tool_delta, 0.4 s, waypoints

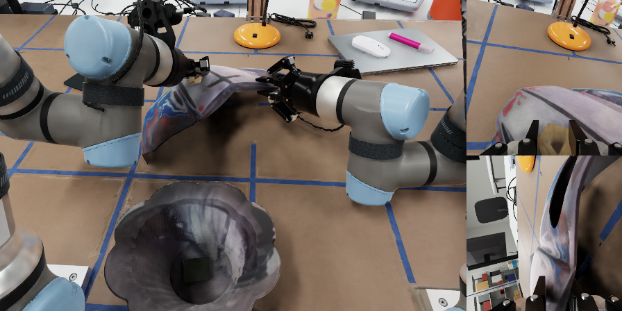R 61 394 572, -61 34 71, 13 93 -34, 22. L -87 378 599, 28 59 76, 96 -25 -16, 30. Camera 481, -1 73 68, 100 1 0

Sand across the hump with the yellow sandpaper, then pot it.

R500500500500500500479 L503513510503496502470
